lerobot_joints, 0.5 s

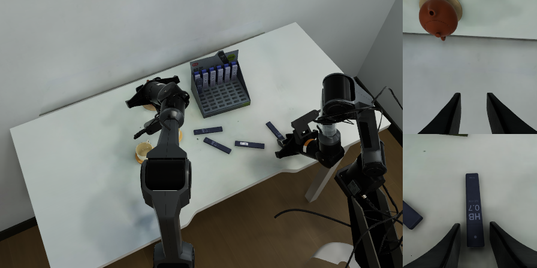R joints 62 116 -6 41 -63 9, 235 -202 15, 74 7 -67, 9 -100 0, 31. L joints -17 101 -77 53 36 106, 476 176 230, 78 9 -62, -13 99 -1, 26. Camera -250 365 1123, 48 -25 -84, -46 -89 0
{"right_j1.pos": 61.7, "right_j2.pos": 116.4, "right_j3.pos": -5.7, "right_j4.pos": 41.0, "right_j5.pos": -62.7, "right_j6.pos": 8.9, "right_grip.pos": 32, "left_j1.pos": -17.2, "left_j2.pos": 101.1, "left_j3.pos": -77.1, "left_j4.pos": 53.3, "left_j5.pos": 36.1, "left_j6.pos": 106.0, "left_grip.pos": 26}

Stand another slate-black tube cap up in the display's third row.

{"right_j1.pos": 61.5, "right_j2.pos": 119.7, "right_j3.pos": -6.1, "right_j4.pos": 39.7, "right_j5.pos": -65.0, "right_j6.pos": 11.1, "right_grip.pos": 32, "left_j1.pos": -17.2, "left_j2.pos": 101.1, "left_j3.pos": -77.1, "left_j4.pos": 53.3, "left_j5.pos": 36.1, "left_j6.pos": 106.0, "left_grip.pos": 25}
